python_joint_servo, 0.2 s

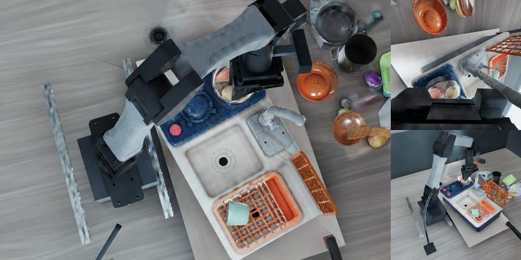R joints 18 115 90 -78 19 32, 281 59 167, -11 -38 -92, -17 -90 39, 37. Camera 126 -181 1525, 4 13 -99, 95 -30 0
arm.servo_j([0.320, 2.011, 1.565, -1.366, 0.327, 0.557])
arm.gripper.move(0.037)

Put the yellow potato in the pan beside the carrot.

arm.servo_j([0.321, 1.793, 1.439, -1.356, 0.248, 0.492])
arm.gripper.move(0.038)
